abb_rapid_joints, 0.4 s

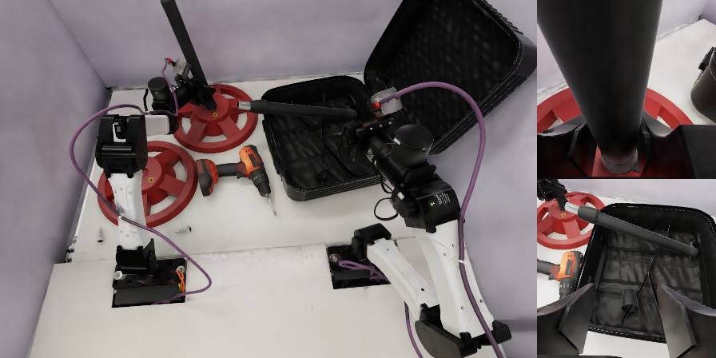R joints 13 30 55 -37 -4 0, 211 -242 330, 94 28 -21, 29 -96 -1, 67. L joints -7 133 86 46 38 -8, 599 133 131, 72 -70 -3, -68 -71 17, 35. Camera -200 -33 870, 49 -2 -87, -7 -100 -2
T_ROB_R: MoveAbsJ [12.9,30.2,55.3,-37.0,-3.8,0.2], vmax, fine, tool0;
T_ROB_R: g_MoveTo 66.6;
T_ROB_L: MoveAbsJ [-6.5,133.4,85.7,45.7,37.9,-8.5], vmax, fine, tool0;
T_ROB_L: g_MoveTo 34.9;

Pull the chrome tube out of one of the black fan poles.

T_ROB_R: g_MoveTo 67.7;
T_ROB_L: MoveAbsJ [-8.1,132.4,82.2,47.6,34.1,-1.6], vmax, fine, tool0;
T_ROB_L: g_MoveTo 0.0;
